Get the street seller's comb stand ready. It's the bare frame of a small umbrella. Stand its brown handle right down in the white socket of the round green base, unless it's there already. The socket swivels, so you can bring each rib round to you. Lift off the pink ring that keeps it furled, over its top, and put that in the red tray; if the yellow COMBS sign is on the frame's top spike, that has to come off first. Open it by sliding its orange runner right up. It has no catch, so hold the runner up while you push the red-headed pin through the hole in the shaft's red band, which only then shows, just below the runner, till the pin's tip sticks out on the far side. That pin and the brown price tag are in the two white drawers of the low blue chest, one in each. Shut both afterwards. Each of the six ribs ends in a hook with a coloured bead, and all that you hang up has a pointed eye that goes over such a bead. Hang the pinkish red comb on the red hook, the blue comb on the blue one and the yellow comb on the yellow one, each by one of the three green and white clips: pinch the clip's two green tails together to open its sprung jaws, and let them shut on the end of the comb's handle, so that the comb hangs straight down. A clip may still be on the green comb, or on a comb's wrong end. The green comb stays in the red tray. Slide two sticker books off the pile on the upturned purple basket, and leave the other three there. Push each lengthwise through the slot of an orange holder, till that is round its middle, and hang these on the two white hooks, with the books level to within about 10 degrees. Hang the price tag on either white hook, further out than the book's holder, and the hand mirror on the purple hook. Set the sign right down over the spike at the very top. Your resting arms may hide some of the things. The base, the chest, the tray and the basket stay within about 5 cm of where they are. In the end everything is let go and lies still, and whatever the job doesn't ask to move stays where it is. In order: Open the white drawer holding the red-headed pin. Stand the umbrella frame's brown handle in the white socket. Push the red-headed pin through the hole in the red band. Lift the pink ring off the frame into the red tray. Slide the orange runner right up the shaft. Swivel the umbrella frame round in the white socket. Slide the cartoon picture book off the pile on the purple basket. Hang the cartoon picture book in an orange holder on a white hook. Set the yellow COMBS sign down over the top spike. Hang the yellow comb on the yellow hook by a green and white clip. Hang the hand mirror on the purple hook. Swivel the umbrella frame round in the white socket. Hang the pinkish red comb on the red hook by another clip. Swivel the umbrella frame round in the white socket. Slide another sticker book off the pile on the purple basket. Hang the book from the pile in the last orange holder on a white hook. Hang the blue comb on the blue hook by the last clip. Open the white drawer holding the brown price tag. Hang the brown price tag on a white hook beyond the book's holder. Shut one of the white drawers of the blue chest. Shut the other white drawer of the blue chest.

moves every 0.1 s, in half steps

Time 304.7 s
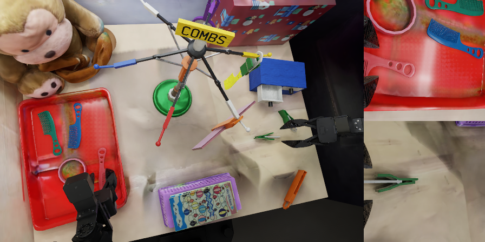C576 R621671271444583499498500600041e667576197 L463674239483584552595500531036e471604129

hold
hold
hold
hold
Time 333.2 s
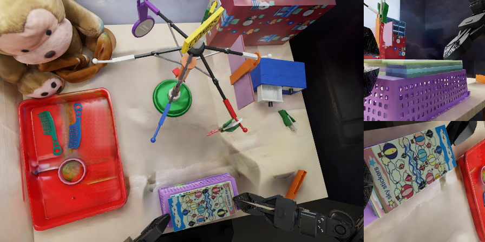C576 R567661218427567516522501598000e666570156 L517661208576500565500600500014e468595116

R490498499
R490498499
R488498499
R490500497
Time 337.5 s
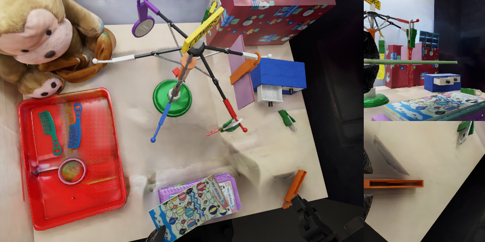C576 R633669216534579551583500444027e616566113 L511642207556500583500600500006e471575101

hold
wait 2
R509518509
R516534520
R519542530500502498500
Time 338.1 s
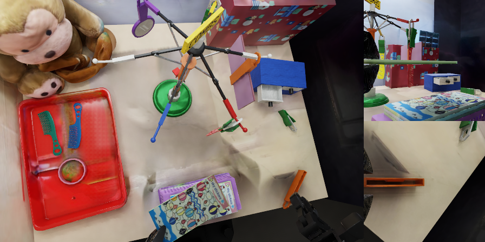C576 R635673217535579550582500443027e618569115 L511642207556500583500600500006e471575101

R517540530e550542534
R513534526e563530533
R510530521
R503518512500500502473
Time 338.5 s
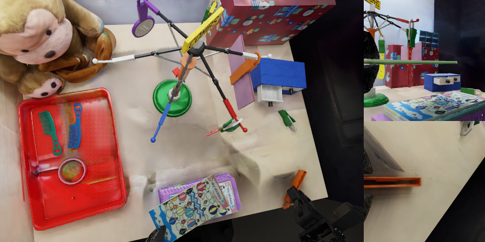C576 R637679222535579550582500443023e625575120 L511642207556500583500600500006e471575101

R501506508502500500473e513506508
R500500504502500500481e512500503
R498502500500500500487
R498502498498500500487
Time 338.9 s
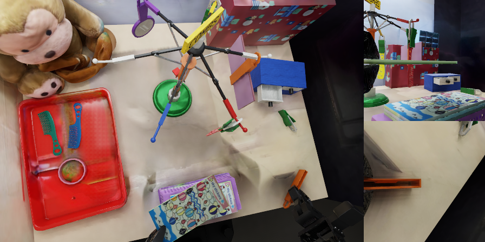C576 R637680222535579551582500443014e626576121 L511642207556500583500600500006e471575101

R498502498498500500487
R498486500
R500472500
R502446502e546460499
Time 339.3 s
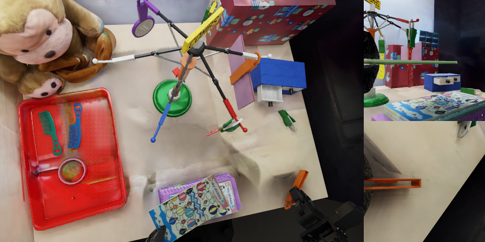C576 R637676222535579550582500442014e628574120 L511642207556500583500600500006e471575101

R504430500e558446501
R498438502
R500454498
R502476498
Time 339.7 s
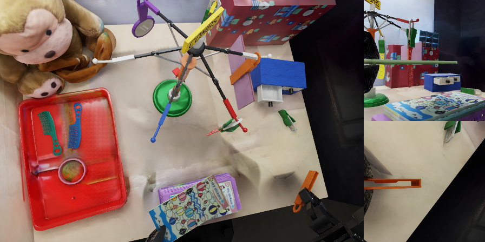C576 R637666222535579550582500442014e635567120 L511642207556500583500600500006e471575101

R502490500e518488504
Re517492506
hold
hold
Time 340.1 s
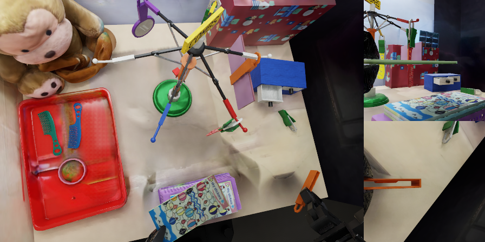C576 R637665223535579550582500443014e638565121 L511642207556500583500600500006e471575101

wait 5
R477494503500490516490
R455488507501482530490
R430472514501470546490
R405466517499460562490
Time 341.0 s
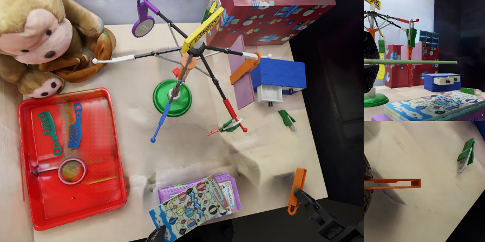C576 R624662224502585553586525456014e646557124 L511642207556500583500600500006e471575101

R403460519499456564490
R405462519499458564490
R407466519499458564490e569506579
R407468521501458564490e564534592
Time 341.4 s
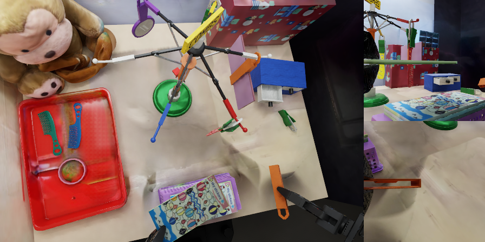C576 R601654226446572544573566481014e662552140 L511642207556500583500600500006e471575101

R406466529502460567490
R400466527500458566490
R399468523500458566490
R401468523500460566490
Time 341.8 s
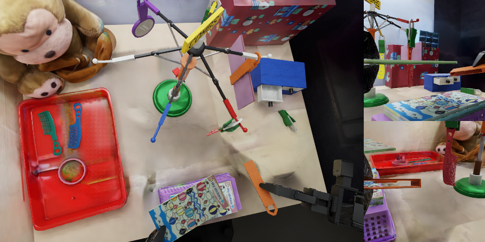C576 R580646230409535522535594497014e671564165 L511642207556500583500600500006e471575101

R440486513500474538490
R438484513500474536490e468588565
R416472510500468550490e436622565
R414478508502480538490
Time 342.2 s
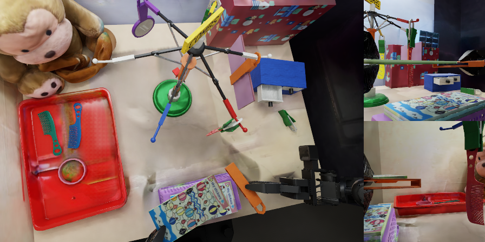C576 R566643230400505503505600499014e665581180 L511642207556500583500600500006e471575101

R428486496504490519490
R465494488501496506490
R487496494
R498496502
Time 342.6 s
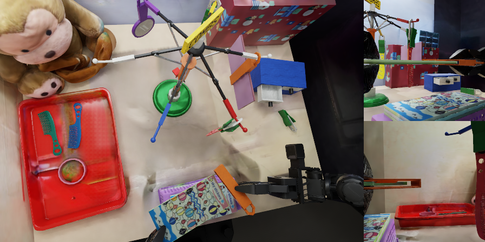C576 R560642229400500500500600500014e661587181 L511642207556500583500600500006e471575101

R498496502
R498496502
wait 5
R496502498500500502490
R494502495498500504490
R494504495
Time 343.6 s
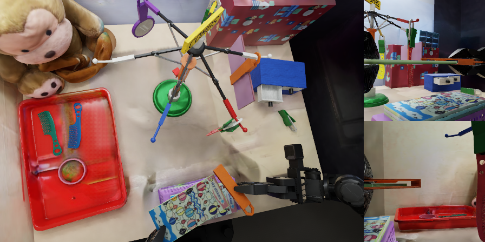C576 R559642229400499500499600500014e661588181 L511642207556500583500600500006e471575101

R495504493
R493502493
R491502491
R491502489
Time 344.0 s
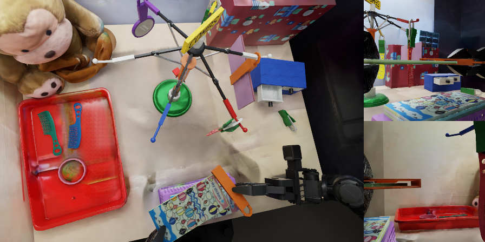C576 R557642228400499501499600500014e660588180 L511642207556500583500600500006e471575101

R496502485
R500502484500502500490
R502500484500504500490
R504500484
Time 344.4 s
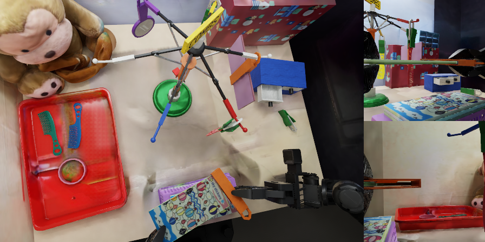C576 R557642226400499503499600500014e661588178 L511642207556500583500600499006e471575101

R499500488498506500490
R495500487498510500490
R491500487498512500490
R492500485498510500490
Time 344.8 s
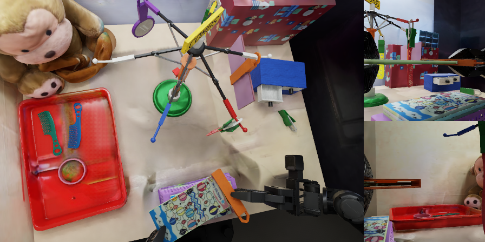C576 R556642225401499510499600500014e661586173 L511642207556500583500600499006e471575101

R492500485500510502490
R493500487500506502490
R491500489498504500490
R489500491498504500490
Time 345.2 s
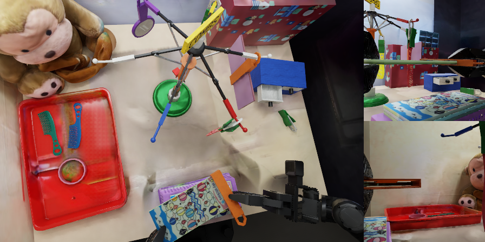C576 R555642224401499515499600500014e661586169 L511642207556500583500600499006e471575101

R487500490498504502490
R487500492500504500490
R487500492500506500490
R491500491
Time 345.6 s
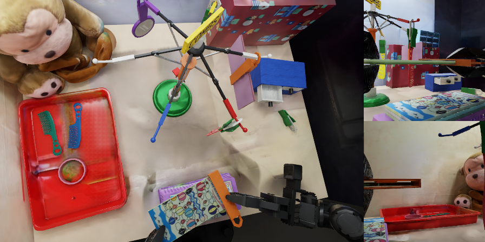C576 R553642223402499519499600500014e659587166 L511642207556500583500600500006e471575101

R495500491
R497500494
R497500494
R499500494
R498500496
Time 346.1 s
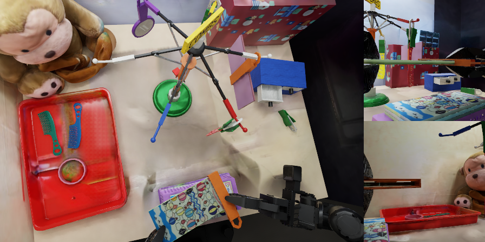C576 R552642223402499519499600500014e659587165 L511642207556501583500600499006e471575101

hold
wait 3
L511500507
L524500515
L536500520
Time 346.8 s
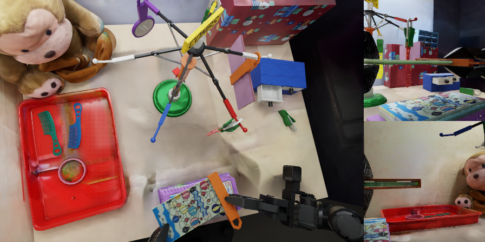C576 R552642222402499519499600500014e659587165 L514642208556501583500600499006e472576101

L542500523
L545498525
L545498525e501516508
L547498526e497516512
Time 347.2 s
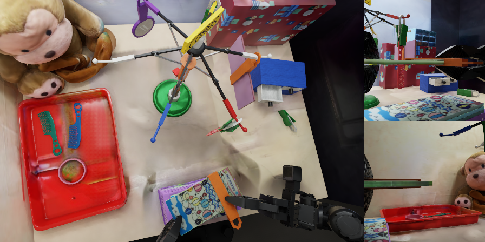C576 R552642222402499519499600500014e659587165 L523642213556501583500600499006e475580102

L549498526
L549498526
L547500526
R500500500500500500523 L528500515e499514510
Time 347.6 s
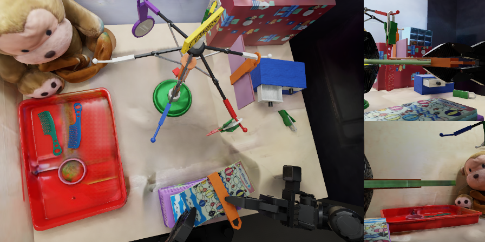C576 R552642222402499519499600500014e659587165 L532642217556501583500600499006e478583104

R500500500500500500523 L509500507e487504507
R500500500500500500519
R502502502500500500508
hold
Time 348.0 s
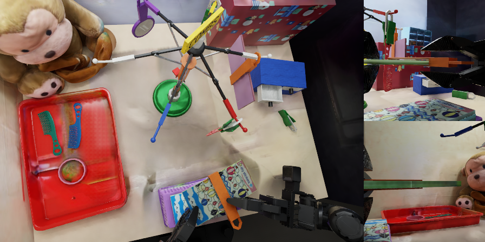C576 R552642222402498519498600500034e659586165 L533642218557500583500600499006e476584105

hold
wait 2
R524500485
R546500467
R558504454
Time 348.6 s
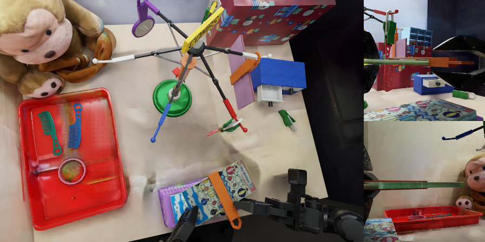C576 R558642218402498519498600500035e662583164 L533642218556500583500600499006e476584105

R556504454
R533504472 Le483500504
R512504487 Le483500504
L504498496
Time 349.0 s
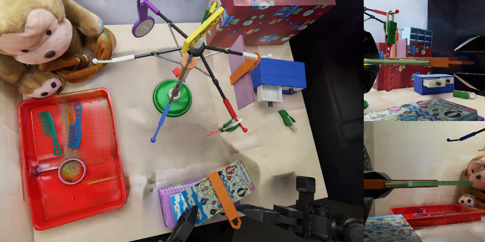C576 R563642214402498519498600499035e664578163 L533642218556500583500600499006e474584105

hold
hold
hold
hold
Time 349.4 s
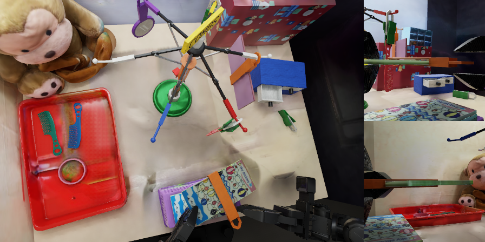C576 R563642214402498519498600500035e665578163 L533642218556500583500600500006e474584105

hold
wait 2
R516506516505500491508 L476504497495492489496
R535514530510500481508 L452506494489484477496
R562522554516498468506 L419516489478474463496
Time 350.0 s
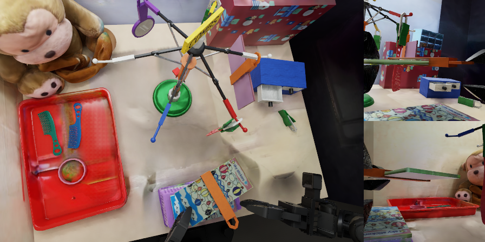C576 R568644218402507518508600505041e667575165 L526642217549498587514599494006e474582104

R577528565519496460500 L395520488473468453496
R586528576523496458500 L391518503473468455496e472484497
R584530572523496458500e520460520 L395512518473470457496e470490503
R586532570523496456500e515466514 L407502538477474459496
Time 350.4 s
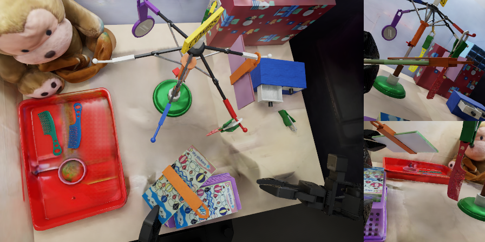C576 R585651232408533519537591520042e672566171 L505645220528504596549585483006e470580104

R586530574523498456500 L412498550478476461496
R586528574523498456500 L414490569482476464496
R586528572521496458500 L415484577484476466496
R586528574521496458500 L418480583484476466496
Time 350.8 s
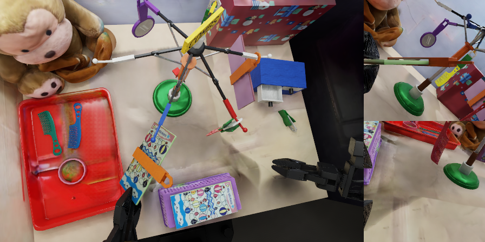C576 R602657247421557524561571535042e674560175 L488645233512514598574565481006e469582105

R588532577523498456500e503496512 L420478585484474464496
R588530575523498456500e501502510 L425472590484474464496
R588528577523498458500 L429468590484476464496
R588526579523498458500 L435458595484474464496
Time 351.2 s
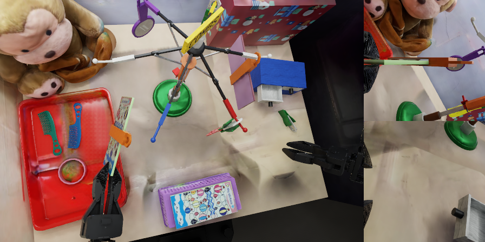C576 R620664262441574533579542546042e675559178 L473643249500528596591539488006e472588110

R586528576523498458500 L438454600484474464496
R584530574521496458500 L447444607486474462496e497576580
R586530574521496456500 L449440609486472464496e491590614
R570522560516498466500e497510526 L461436608486474466496
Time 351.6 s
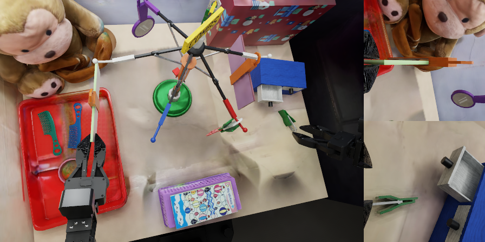C576 R638669277464582544585509552042e676558185 L464638267492545589599511503006e473602125

R550518542511498475500e496516514 L466432607488474466496
R524508523507500489500 L495442576496484479496
R507502509 L523456545505492493496e505520559
L526486515e495502511
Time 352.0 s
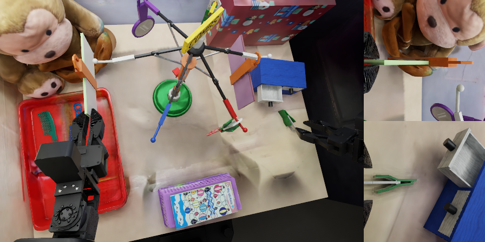C576 R642671281470583547585500553042e675560187 L465630279490550586599499513006e477613146

L509496505
L496498502
L496498502
L496498502
L496498502
hold
R493516509 L510498501502500502496
R486532518 L524498503
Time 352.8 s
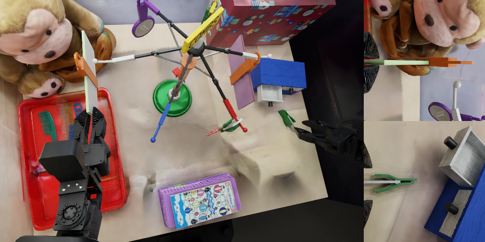C576 R641673282470583547585500552042e674562188 L465629280489549586599500513006e476613147

R485536522 L540502503
R485532524500498500500 L540502503e488498499
R486524520 L540502503e482496500
R490518517 L536504504
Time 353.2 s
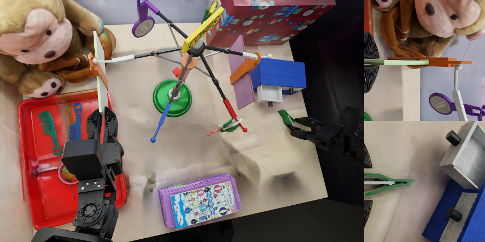C576 R639680285470583547585500553042e671570190 L472629281489549586599500513006e475613147

R495510509500500500460 L538510504
R500504502500500500460 L536512504
R500500500500500500467 L536516502e490498499
R500500500500500500482 L536516502e484496500
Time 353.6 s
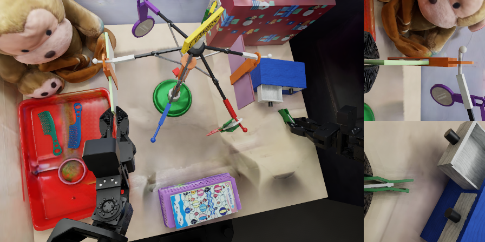C576 R638680286470583547585500553018e671571190 L478631282489549587599500513006e476613147

R500502498500500500482 L522514501498502502518
R500502498500500500482 L512506499500502502518
L504500500500502500515
L504504498498502500506
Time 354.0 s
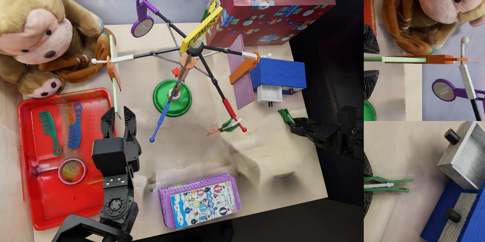C576 R638680286470583547585500553018e671571190 L480632282489549587599500512021e474613147

L502504498
hold
hold
hold
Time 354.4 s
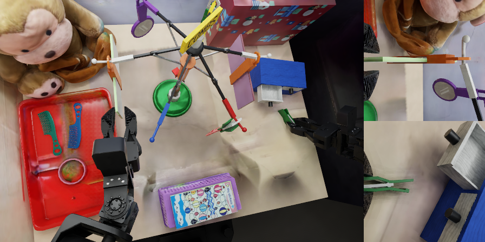C576 R638680286470583547584500553018e671570190 L480632282489549587599500512022e474613147

R502466500
R502432500
R501416506
R498428502e517446494
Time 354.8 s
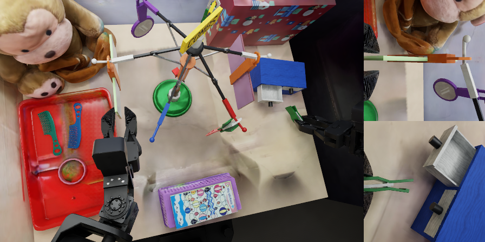C576 R639669286470583547585500553018e675561191 L480632282489549586599501512022e474613147

R498464496e505480489 Le480496500
R498486500 Le480496500
hold
R496498502
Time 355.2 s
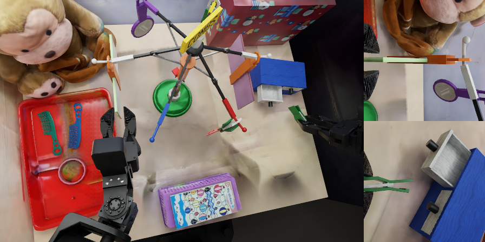C576 R639666286470583547585500553018e675558190 L480632282489549586599501512022e472612147

R496498502 L504502498
R496498502
R498496504
R500498504
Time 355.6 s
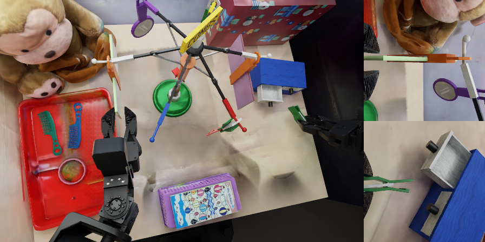C576 R639666286470583547585500553018e675558190 L480632282489549587599501512022e472612147

hold
hold
hold
hold
L502488480
